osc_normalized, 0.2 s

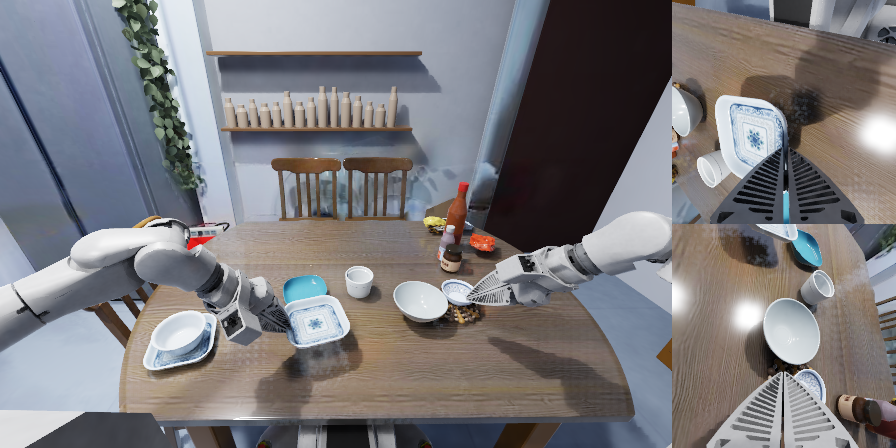R 262 -311 120, 47 39 -79, 86 3 52, 0. L 207 143 82, 33 -41 -85, -29 81 -51, 2. Base. Camera -242 24 592, 88 0 -47, 0 -100 0

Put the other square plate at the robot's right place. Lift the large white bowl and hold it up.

[0.141, -0.116, -0.049, -0.087, -0.052, 0.041, 1.00, 0.014, -0.180, -0.002, 0.011, -0.007, -0.175, 1.00, 0.000, 0.000, 0.000]
